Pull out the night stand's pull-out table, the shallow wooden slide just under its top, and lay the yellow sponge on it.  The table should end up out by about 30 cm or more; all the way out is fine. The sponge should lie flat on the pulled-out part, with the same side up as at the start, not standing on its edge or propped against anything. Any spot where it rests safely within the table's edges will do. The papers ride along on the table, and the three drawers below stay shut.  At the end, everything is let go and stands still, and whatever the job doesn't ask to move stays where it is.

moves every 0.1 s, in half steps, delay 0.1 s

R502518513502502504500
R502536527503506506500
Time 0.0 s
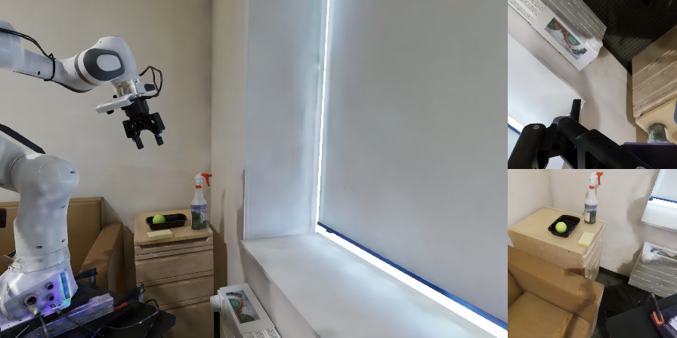C508 R414522490527595517411518542089e335475379

R503572555507512513500
R505604579510516518500
R507628597511520524500
R507640606511522527500
R509644610512524528500
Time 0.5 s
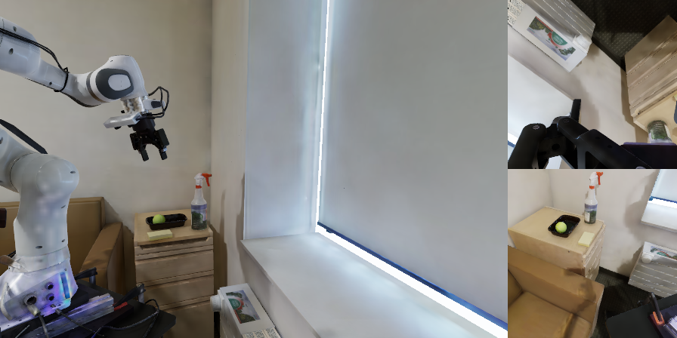C508 R415539502520596521414508550089e340468387

R510644611512526528500
R510644611512526528500
R512644610512526528500
R513644611512526528500
R514644613512526528500
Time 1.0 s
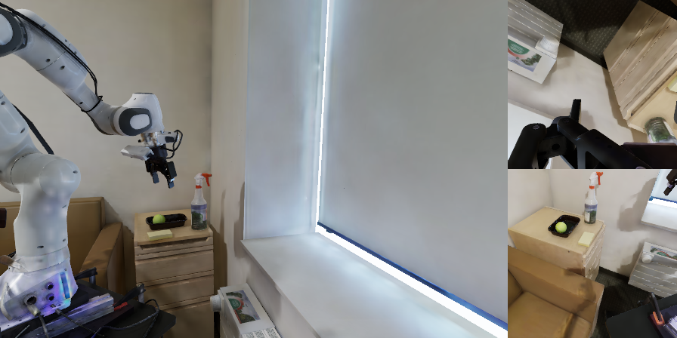C508 R415565521507596527422489561089e356456411

R520642615511524527500
R525642620509522525500
R530644619509520522500
R534646621508520521500
R536650622508520518500
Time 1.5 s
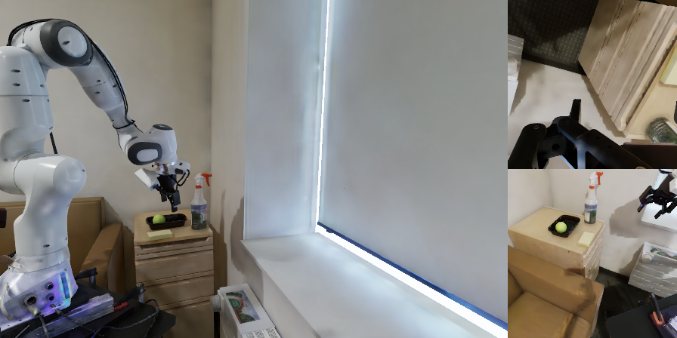C508 R414591539494594534437469571089e371456444

R536650625510520518500
R533652628510520518500
R530652628512520519500
R529648627513520521500
R526644624515520522500
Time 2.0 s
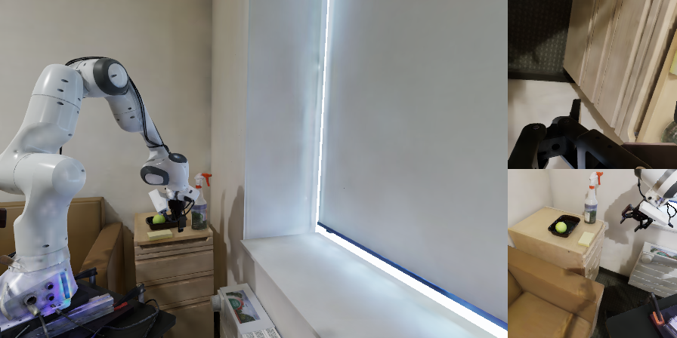C508 R417617558487591540451459577089e380471475

R523628615515518522500
R521614608515516519500
R520592593515514517500
R516574582515512514500
R513550565512510511500
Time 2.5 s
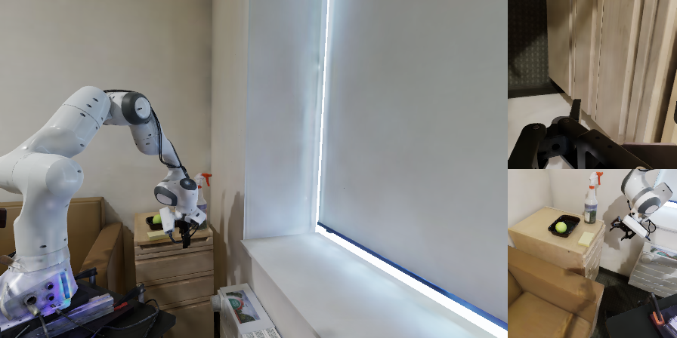C508 R419638573482587546465451579089e389490491

R511532552512506508500
R508514538509504505500
R506502528507502504500
R505496521507502504500
R503492517506502503500
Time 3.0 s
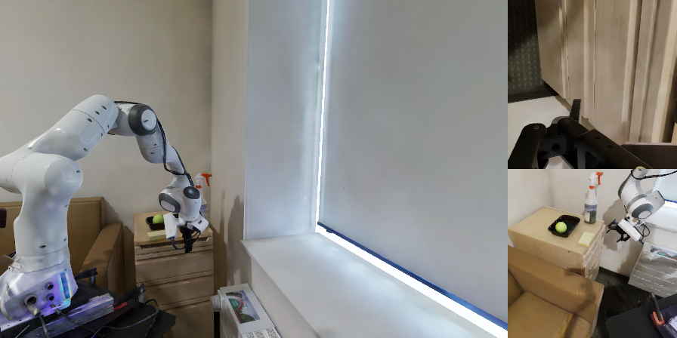C508 R420643577481586548467448579089e391497494

R502492513506502503500
R503494511506502503500
R503496508
R503498506
hold
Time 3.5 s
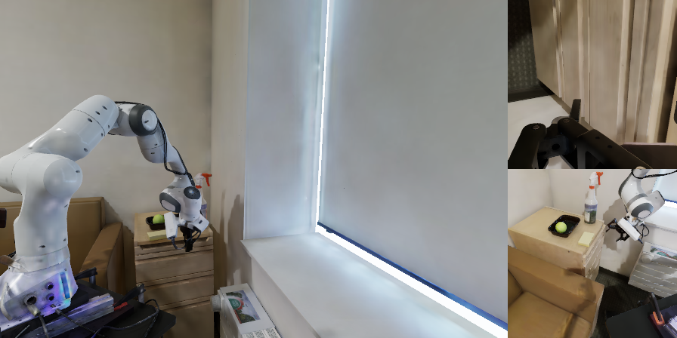C508 R421642579481584550469446578089e392497494

hold
hold
hold
hold
hold
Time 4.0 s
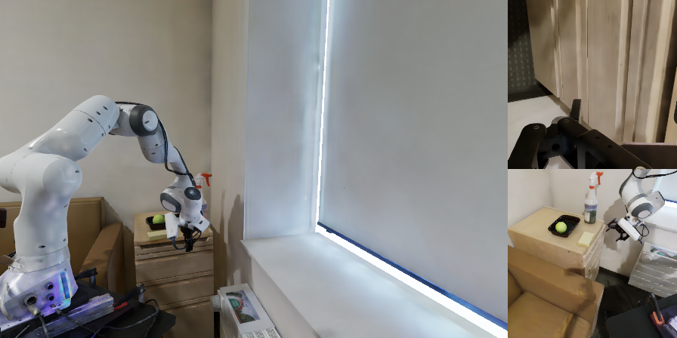C508 R421642579480584551469446578089e392498494

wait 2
R495516514
R488534530
R481550543
R479560552
R482558549
R489550547
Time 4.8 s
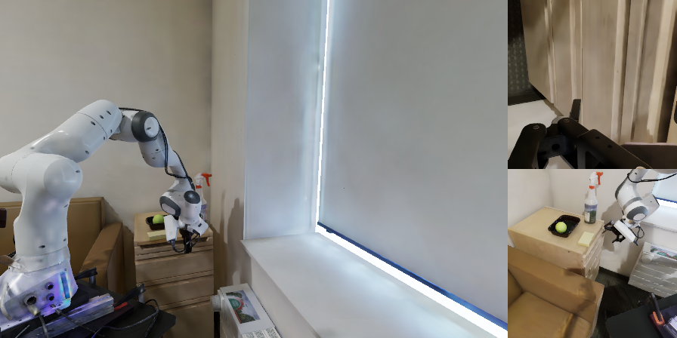C508 R417649585478583551468444577089e392503497

R494538541497506497500
R498530540497506497500
R501528534496506496500
R501530528496506496500
R503534517496504496500
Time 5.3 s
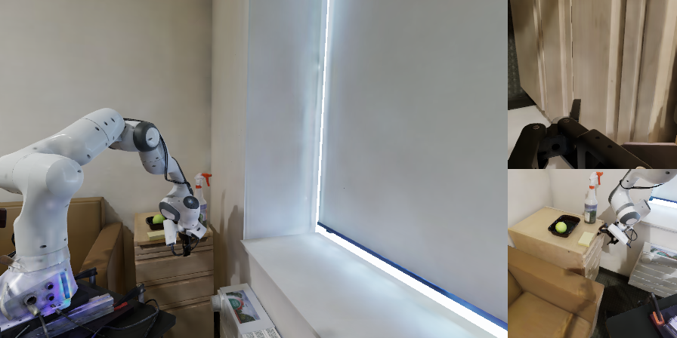C508 R414654592478582552468443576089e391511501

R505538510494504497500
R504540507494504497500
R504540507496504496500
R507528498494504497500
R511518491494504495500
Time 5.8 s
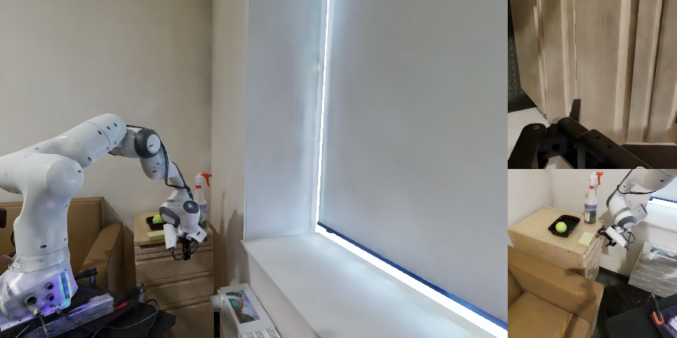C508 R414660593478583552469444577089e391516502

R518508473491504495500
R526508455490504493500
R536504427486504492500
R547502401481504491500
R556500377477502489500
R563500361474502487500
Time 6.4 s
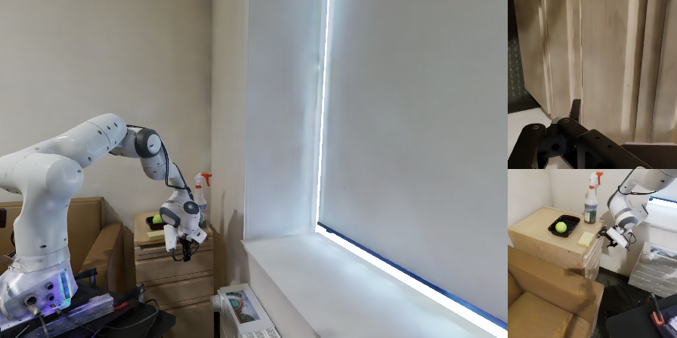C508 R416660588479584550469446578089e392514501

R560498364474502487500
R561498363474502487500
R560498361476502485500
R559498365477502486500
R558498363477500486500
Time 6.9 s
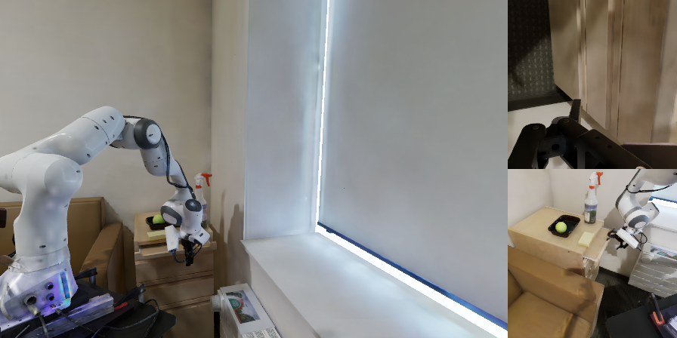C508 R423658571482589543468454582089e393507498

R560496361474500487500
R557496364474500487500
R556496363474502487500
R554496364476502488500
R553496368476502488500
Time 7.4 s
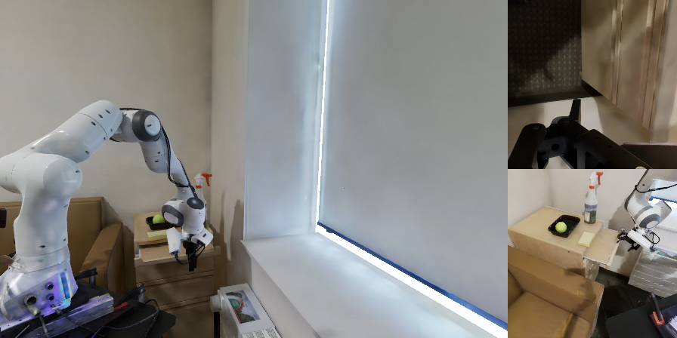C508 R430657555485592535465462586089e395501495

R553496366476502488500
R553494366476502488500
R550494368476502488500
R552494367476502488500
R552494367476502488500
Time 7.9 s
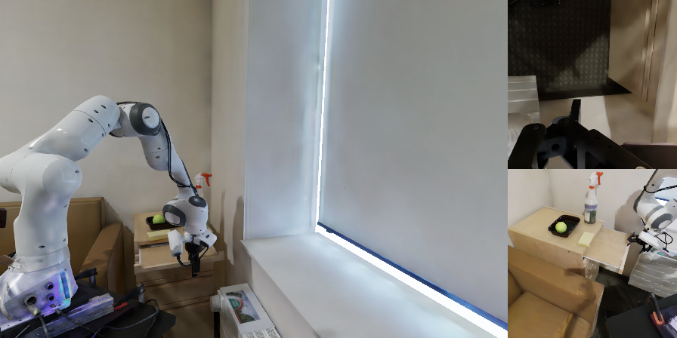C508 R437656538489596527464471589089e396497492

R547494371477502489500
R546494376477502489500
R542496383477502489500
R537496394480500489500
R533496407481502491500
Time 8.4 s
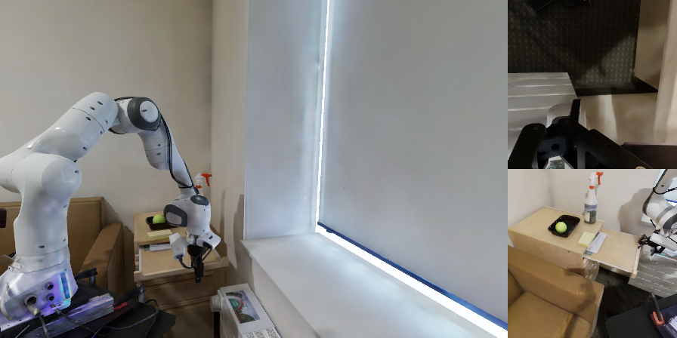C508 R444654522492598519463479591089e397493490

R526498423483500492500
R522498430484500493500
R519500436487500493500
R517500442487502493500
R517500442487502493500
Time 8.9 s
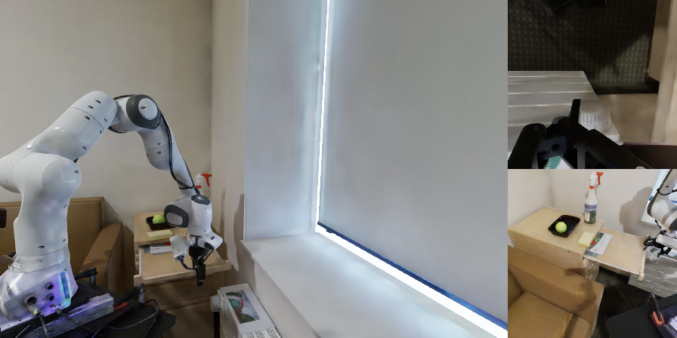C508 R447654516494599516463483591089e397492489

R517500444487500493500
R518500443487500493500
R517500444489500495500
R514500450489500495500
R513500454489500495500
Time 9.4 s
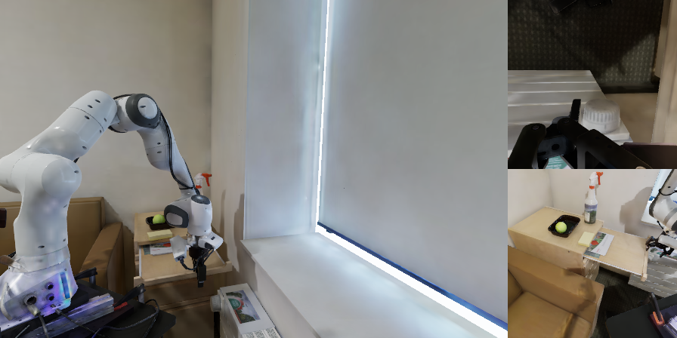C508 R448653512495599514463485592089e397492488

R510502460490500496500
R509502462490500496500
R507502463490500496500
R507502463490500496500
R507502463490500496500
R507502463490500496500
R508478466490502496500
R506456467490502496500
R493414487490502496500
